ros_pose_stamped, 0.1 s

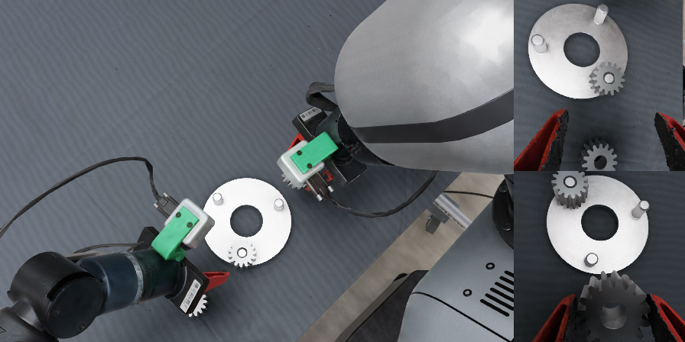R 243 -14 101, 18 51 -84, 98 -13 14, 42. L 244 171 106, -18 -55 -81, -96 -6 26, 62. Camera 122 193 805, 22 -22 -95, -70 -71 0
right_pose: {position: {x: 0.2430, y: -0.0144, z: 0.1008}, orientation: {x: -0.708, y: -0.648, z: -0.249, w: 0.131}}
right_gripper: {position: 0.0423}
left_pose: {position: {x: 0.2439, y: 0.1705, z: 0.1056}, orientation: {x: 0.720, y: -0.622, z: 0.117, w: 0.283}}
left_gripper: {position: 0.0618}

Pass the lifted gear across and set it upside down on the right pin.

right_pose: {position: {x: 0.2436, y: -0.0134, z: 0.0961}, orientation: {x: -0.715, y: -0.652, z: -0.220, w: 0.126}}
right_gripper: {position: 0.0282}
left_pose: {position: {x: 0.2363, y: 0.1762, z: 0.1008}, orientation: {x: 0.720, y: -0.635, z: 0.118, w: 0.253}}
left_gripper: {position: 0.0621}
